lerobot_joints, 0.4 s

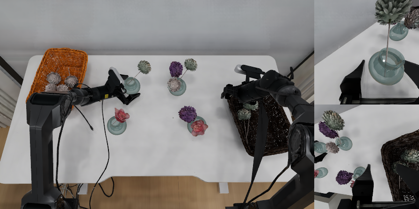R joints -8 107 -68 24 41 -16, 403 -280 146, 27 23 -94, -7 -96 -26, 69. L joints -4 145 -80 69 -48 -28, 503 119 35, 50 -74 -46, -83 -56 -1, 99. Camera 3 5 907, 43 0 -90, 2 -100 1
{"right_j1.pos": -8.1, "right_j2.pos": 107.3, "right_j3.pos": -67.6, "right_j4.pos": 24.4, "right_j5.pos": 40.9, "right_j6.pos": -16.4, "right_grip.pos": 69, "left_j1.pos": -3.8, "left_j2.pos": 144.6, "left_j3.pos": -79.6, "left_j4.pos": 68.8, "left_j5.pos": -48.0, "left_j6.pos": -27.8, "left_grip.pos": 99}

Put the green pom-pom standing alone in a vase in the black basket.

{"right_j1.pos": -0.7, "right_j2.pos": 104.6, "right_j3.pos": -63.5, "right_j4.pos": 30.5, "right_j5.pos": 30.3, "right_j6.pos": -11.6, "right_grip.pos": 71, "left_j1.pos": -3.9, "left_j2.pos": 144.6, "left_j3.pos": -79.5, "left_j4.pos": 67.7, "left_j5.pos": -47.1, "left_j6.pos": -28.1, "left_grip.pos": 100}
